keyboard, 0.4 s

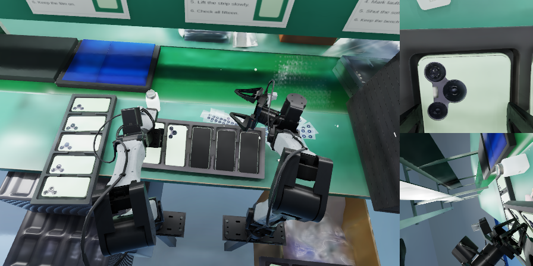R 131 613 478, -86 5 50, -6 98 -21, 98. L -169 748 436, 10 79 60, 99 -2 -13, 69. Camera 832, 1 86 51, 100 -1 0

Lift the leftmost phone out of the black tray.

L> d1 s1 z5
